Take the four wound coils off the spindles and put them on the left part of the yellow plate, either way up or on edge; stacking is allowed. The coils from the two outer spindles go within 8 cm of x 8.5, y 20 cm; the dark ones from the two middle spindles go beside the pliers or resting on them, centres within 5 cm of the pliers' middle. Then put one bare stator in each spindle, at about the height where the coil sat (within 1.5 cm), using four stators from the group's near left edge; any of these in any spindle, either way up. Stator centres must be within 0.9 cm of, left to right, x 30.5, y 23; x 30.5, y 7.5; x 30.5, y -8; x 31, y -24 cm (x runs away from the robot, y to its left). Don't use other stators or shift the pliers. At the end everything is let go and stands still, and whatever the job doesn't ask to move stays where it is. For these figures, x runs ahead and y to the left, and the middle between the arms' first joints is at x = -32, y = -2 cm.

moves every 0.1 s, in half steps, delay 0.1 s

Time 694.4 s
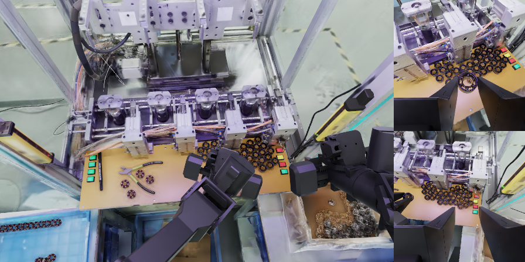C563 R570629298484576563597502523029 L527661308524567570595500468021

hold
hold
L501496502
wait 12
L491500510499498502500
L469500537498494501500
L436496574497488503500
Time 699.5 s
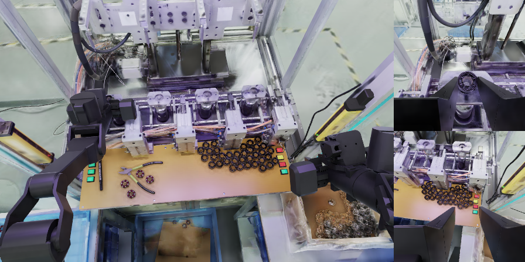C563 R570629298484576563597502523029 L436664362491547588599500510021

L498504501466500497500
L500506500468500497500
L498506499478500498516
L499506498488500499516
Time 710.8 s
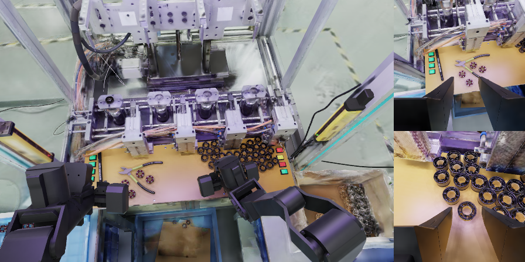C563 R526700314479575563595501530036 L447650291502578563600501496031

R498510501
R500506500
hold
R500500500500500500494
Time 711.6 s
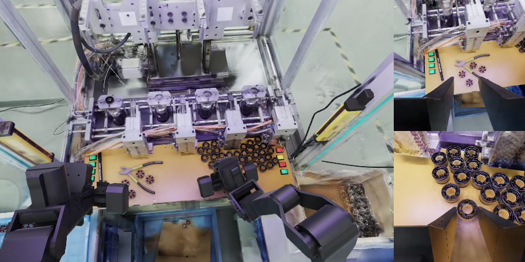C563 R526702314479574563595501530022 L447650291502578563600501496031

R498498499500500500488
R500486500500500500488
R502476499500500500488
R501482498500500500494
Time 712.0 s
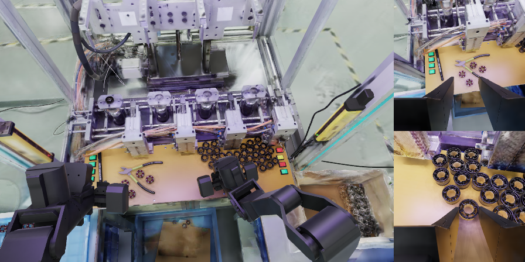C563 R526699315479574564595501530020 L447650291502578563600501496031

R502486494500500500494
R500478494500500500494
R504472493500500500504
R504470493
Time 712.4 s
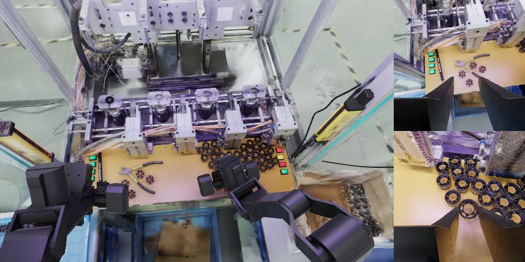C563 R526695314479574564595501530020 L447650291502578563600501496031

R502472492
R502470494
R502480494
R499480496
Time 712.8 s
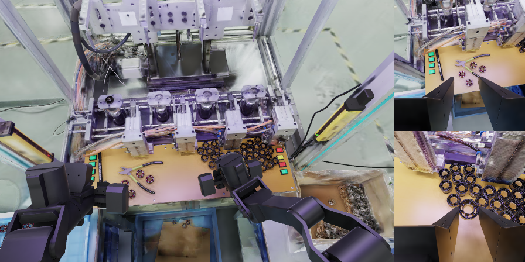C563 R526689313479574564595501530020 L447650291502578563600501496031

R498476499
R499470502
R499470502
R499472504
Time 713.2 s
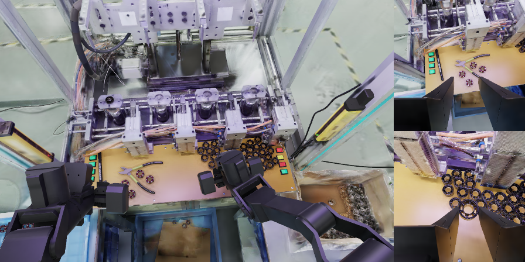C563 R526684313479574564595501530020 L447650291502578563600501496031

R499470504
R497474503
R497476503
R497474503
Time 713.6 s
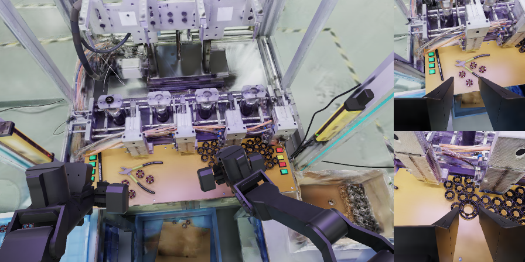C563 R525679314479574564595501530020 L447650291502578563600501496031

R497470503
R499472504
R497470503
R499470504
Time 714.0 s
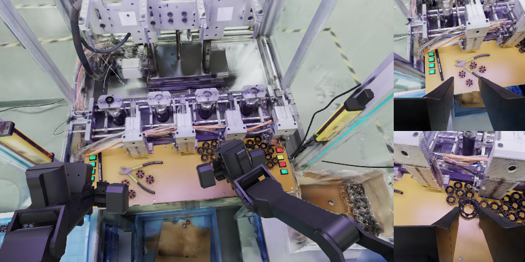C563 R525673315479574564595501530020 L447650291502578563600501496031

R497476503
R499476504
R499472504
R498470506
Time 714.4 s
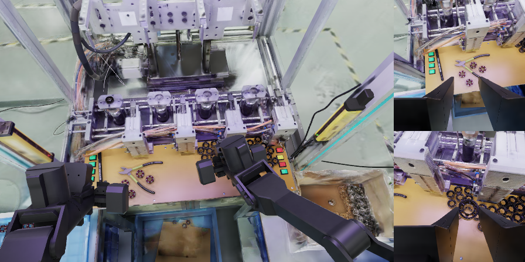C563 R524668316479574564595501530020 L447650291502578563600501496031

R496470505
R497470503
R497470503
R497476503
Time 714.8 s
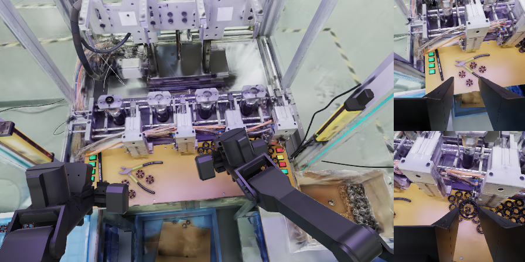C563 R524662317479574564595501530020 L447650291502578563600501496031

R499486502
hold
hold
hold
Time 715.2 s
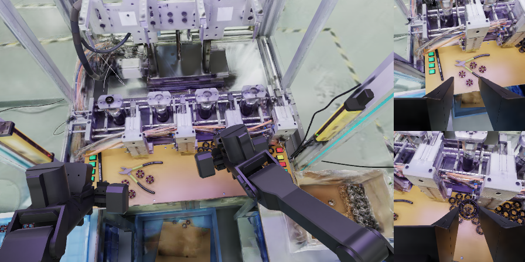C563 R524661317479574564595501530020 L447650291502578563600501496031

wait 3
R497500503
R493494519
R485488537500498500500
R483486555500496500500
R481486569
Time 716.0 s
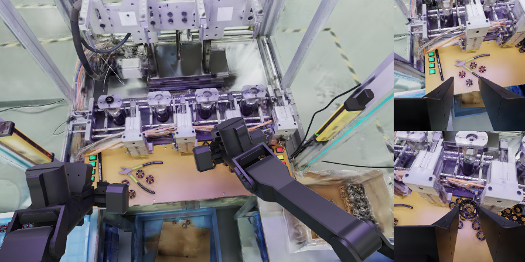C563 R521659326478574563595502531020 L447650291502578563600501496031

R480486580500496500500
R480486586500494500500
R482488588501494498500
R484492587501494498500
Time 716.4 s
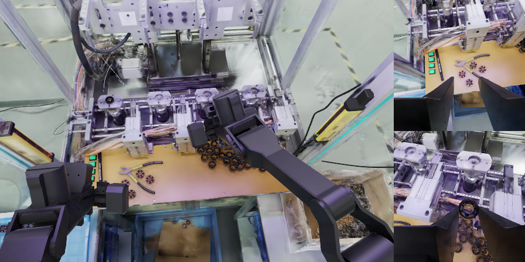C563 R517657343476574562594501534020 L447650291502578563600501496031

R490496582
R496500574500496500500
R497502563
R500504552502496501500
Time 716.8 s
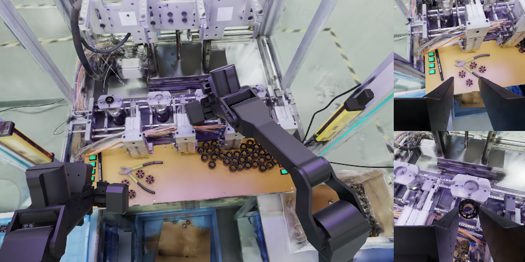C563 R516657356474574562593501537020 L447650291502578563600501496031

R498502537
R500504521
R502504509
R501504502
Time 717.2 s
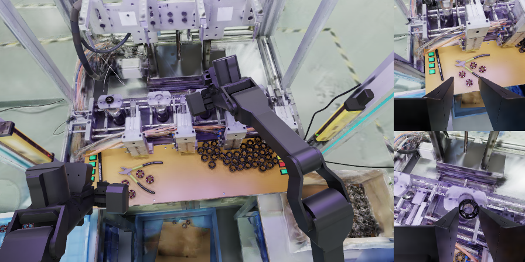C563 R516657361474574562593501538020 L447650291502578563600501496031

hold
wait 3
R495508509513500506500
R487514515526498511500
R490512512521500508500
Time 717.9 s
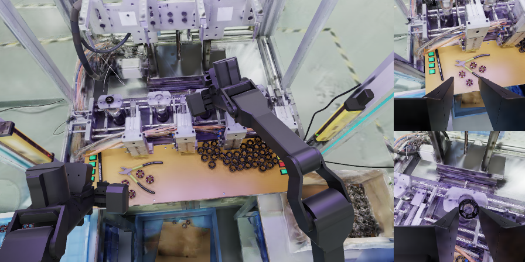C563 R515660363471568568592502538020 L447650291502578563600501496031

R492510514517500507500
R492506523521500508500
R489516524523500508500
R494510515513500506500
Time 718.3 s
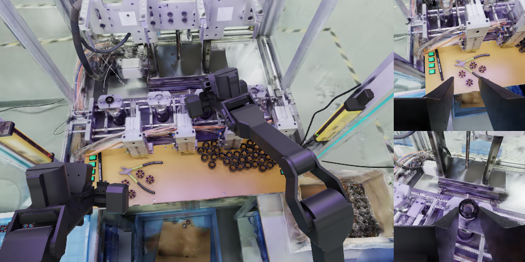C563 R513662366467556576592502539020 L447650291502578563600501496031

R498512506
R499518502
R500520500
R501518498
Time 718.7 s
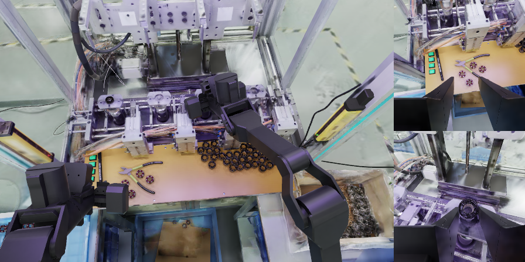C563 R513664367467554577592502539020 L447650291502578563600501496031

R501510496
R502510492
R503510490496500499500
R503510488495500496500
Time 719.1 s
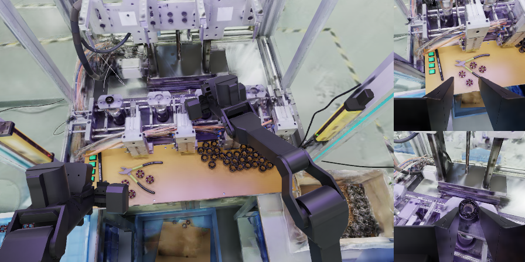C563 R513665366467554577592502539020 L447650291502578563600501496031

R504510493484500491500
R501508496472500488500
R498502499468500487500
R500504500470500488500
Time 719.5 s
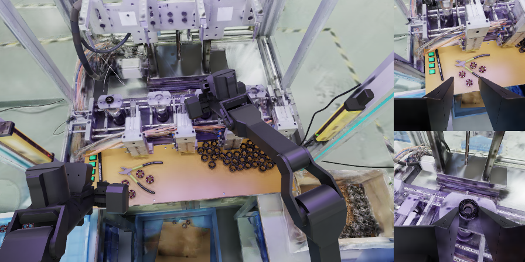C563 R514665366471568567592501538020 L447650291502578563600501496031

R500506500479500492517
R501504498488500497517
R499500498494500498510
R496498499
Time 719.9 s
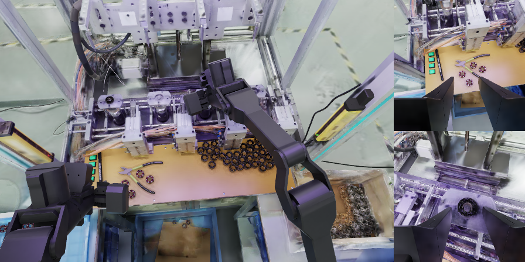C563 R514665366473574561592501538038 L447650291502578563600501496031

R500490500
R500486500
R504480495502500501495
R508476488500500500495
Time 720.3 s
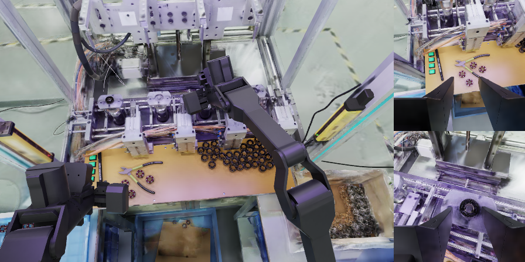C563 R514663366473575561592501539034 L447650291502578563600501496031

R507476483
R506476485
R508476486
R506478485
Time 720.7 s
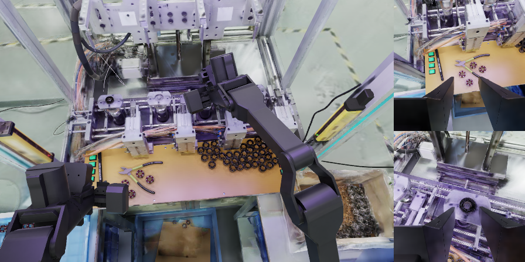C563 R515658363473574561592501539029 L447650291502578563600501496031

R505486491
R503496497
hold
hold
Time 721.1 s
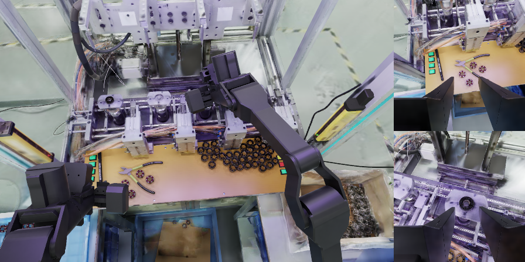C563 R516656362473575561592501538029 L447650291502578563600501496031

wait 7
R499502496
R498502485
R496502468500502500500
R497500451
R499502437500504500500
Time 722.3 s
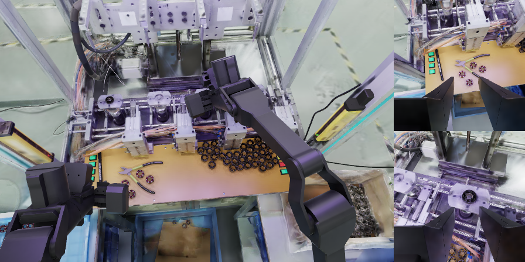C563 R515656356473575561592502538029 L447650291502578563600501496031

R500506425
R504510418
R509512415500504500500
R513516414
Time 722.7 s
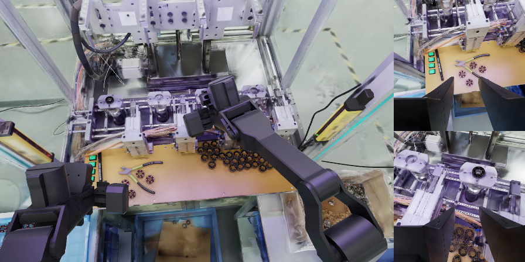C563 R516657340475575561593501537029 L447650291502578563600501496031

R516518419
R515516430
R513514445500502500500
R509508467
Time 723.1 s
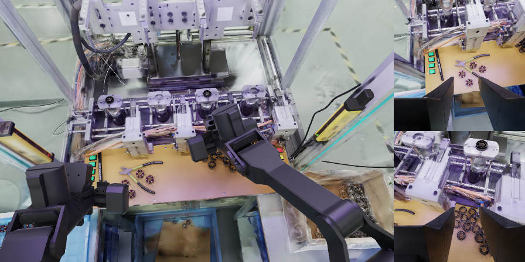C563 R519660326476575562593501536029 L447650291502578563600501496031

R504504487
hold
hold
hold
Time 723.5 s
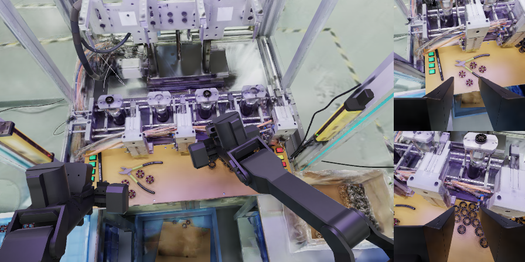C563 R519660324476574562594501535029 L447650291502578563600501496031

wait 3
R500512500
R497538497499504502500
R492574490499506502500
R493600479498508499500
R498612468498508499500
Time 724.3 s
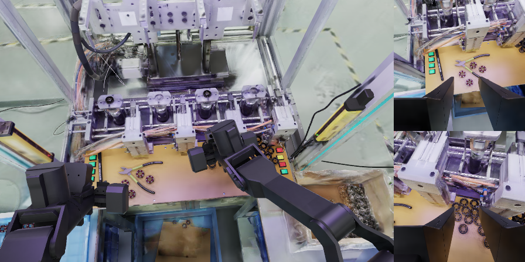C563 R518672322478574563595501532029 L447650291502578563600501496031

R502610463500508500500
R507598460500508500500
R510574463500506500500
R509546475
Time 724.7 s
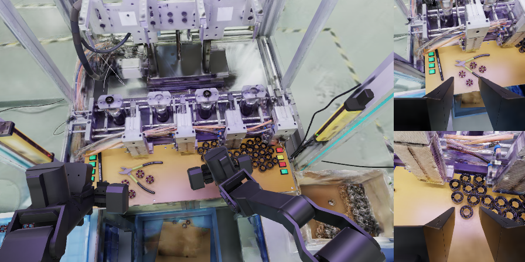C563 R519691314481574564596501527029 L447650291502578563600501496031

R505520491
R501504498
hold
hold
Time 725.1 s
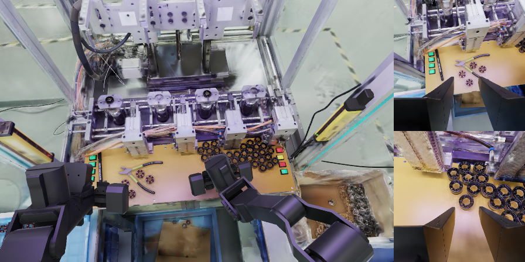C563 R520693313481574564596501526029 L447650291502578563600501496031

hold
R498510506500502500506
R497522512500502500506
R498524516
R498520514
R499522512
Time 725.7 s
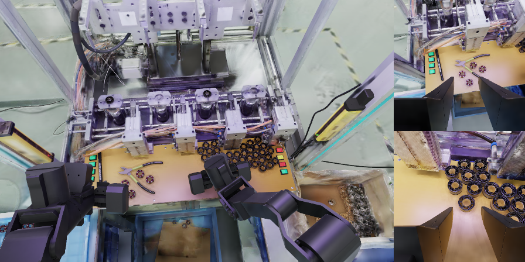C563 R520698315482574565597501525035 L447650291502578563600501496031

R497524510
R497518512
R497512512
R496506515
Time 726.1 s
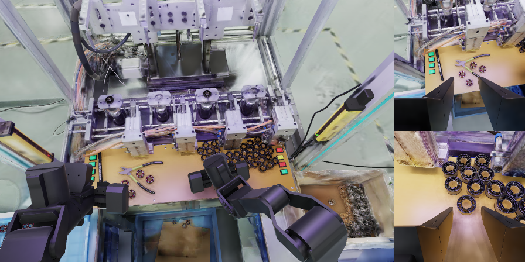C563 R519702318482574565597501525035 L447650291502578563600501496031

R494500515
R495498511
R498500506
R499500502500500500494
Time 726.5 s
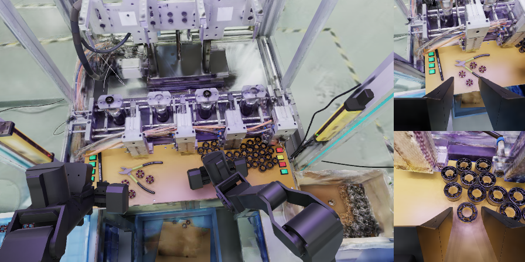C563 R519702320482574565597502525035 L447650291502578563600501496031

R498500501500500500494
R498500501500500500488
R500502500500500500488
R500500500500500500494
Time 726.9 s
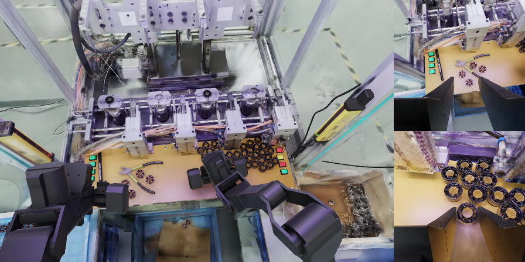C563 R518702320482574565597502525023 L447650291502578563600501496031

R502500501500500500488
R501488498500500500494
R501476496500500500494
R501480498500500500488
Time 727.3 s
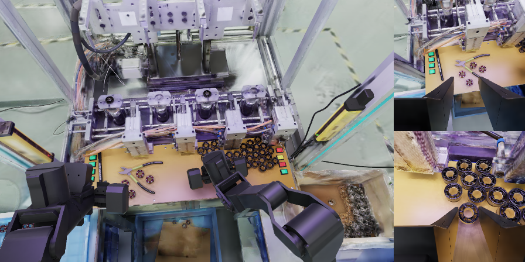C563 R519700319482574564597501525021 L447650291502578563600501496031

R501482498500500500494
R501476496500500500494
R502470494500500500494
R504470495500500500504
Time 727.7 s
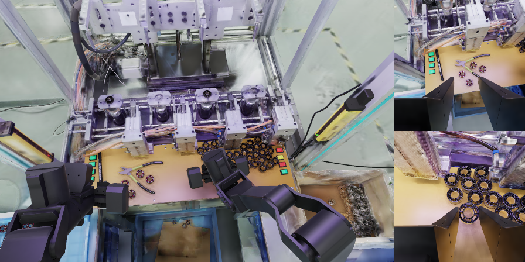C563 R519695319482574564597501525020 L447650291502578563600501496031

R502472494
R502470494
R502474494
R501474496
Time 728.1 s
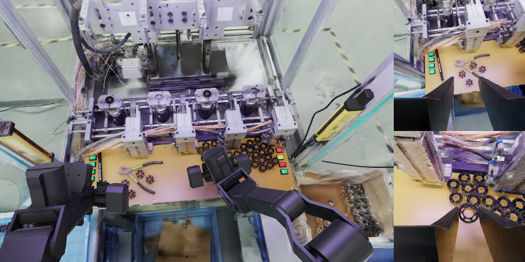C563 R519690318482574564597501526020 L447650291502578563600501496031

R499470502
R499468504
R498470506
R499470504
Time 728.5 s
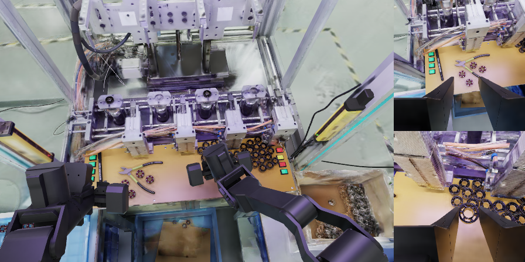C563 R518684318482574564597501526020 L447650291502578563600501496031

R497470503
R497468503
R498468506
R498468506
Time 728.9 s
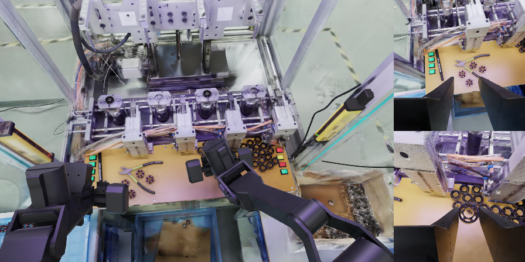C563 R518678319482574564597501526020 L447650291502578563600501496031

R496468505
R496470505
R498470506
R496470505
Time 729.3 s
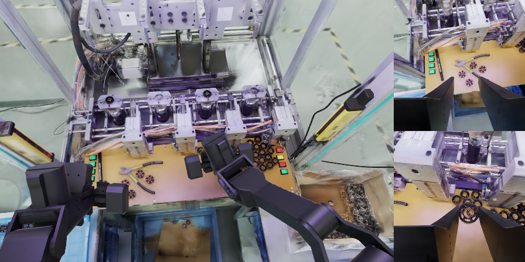C563 R517672320482574564597501526020 L447650291502578563600501496031

R498468506
R499478504
R499480504
R497476503
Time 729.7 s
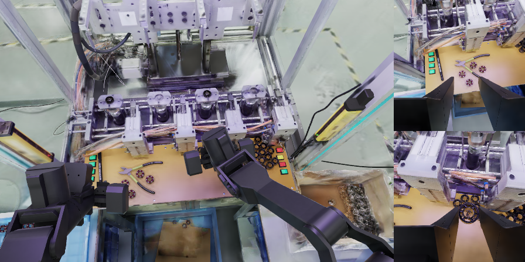C563 R517668321482575564597501525020 L447650291502578563600501496031

R496468505
R496470505
R498468506
R496468505
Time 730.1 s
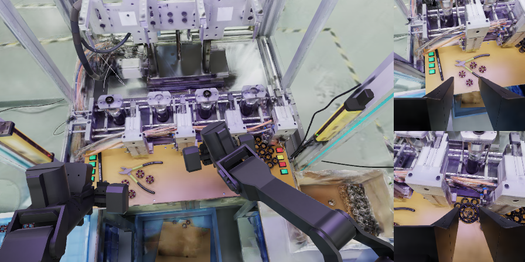C563 R516661322482574564597501525021 L447650291502578563600501496031

R498470506
R499482504
R499492502
R500500500
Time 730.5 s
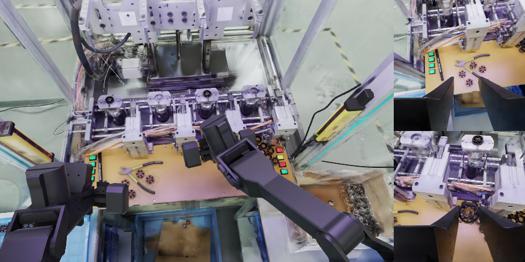C563 R516658322482574564597501525021 L447650291502578563600501496031

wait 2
R507498512
R524494548500504500500
R551492593500506500500
R581490626500508500500
